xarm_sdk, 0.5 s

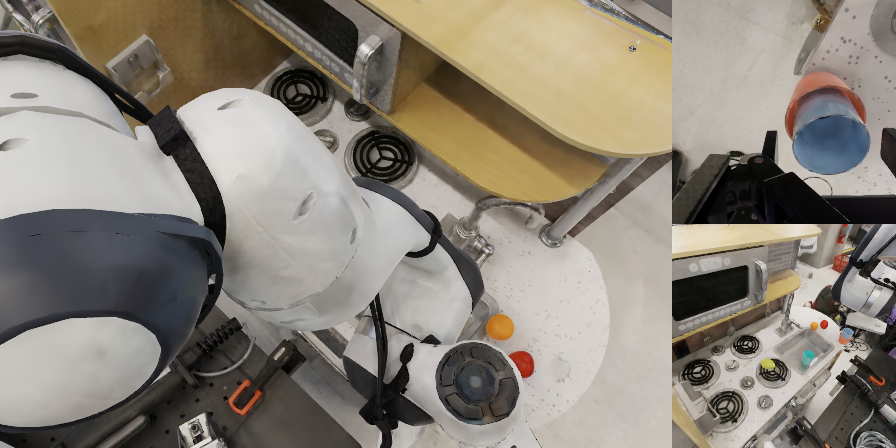R 484 -357 133, 10 -18 -98, 86 50 -1, 71. Camera 332 -240 960, 26 26 -93, 70 -71 0
arm.set_servo_cartesian([484.3, -357.4, 133.3, -179.5, 11.8, 120.3])
arm.set_gripper_position(684)

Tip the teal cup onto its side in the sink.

arm.set_servo_cartesian([493.6, -315.4, 155.9, -179.5, 10.9, 126.3])
arm.set_gripper_position(681)
